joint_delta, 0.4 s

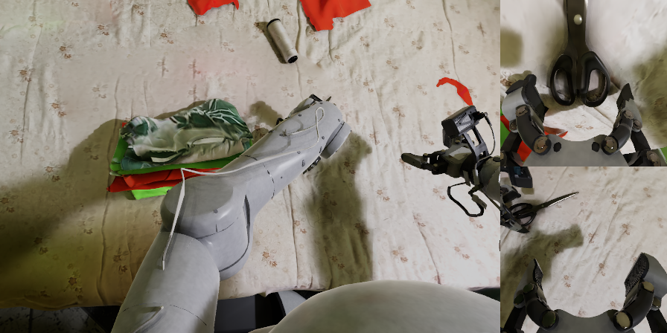R joints -99 -60 109 -111 -51 -32 52, 409 -333 158, 66 36 -66, 48 -88 1, 121. L joints 32 -104 -14 -35 38 11 -60, 434 -82 6, 14 -10 -99, -62 -79 -1, 106. Camera 148 198 854, 28 -19 -94, -6 -98 18

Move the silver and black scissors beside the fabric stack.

R500500500500500500500499 L498492500515500495506501
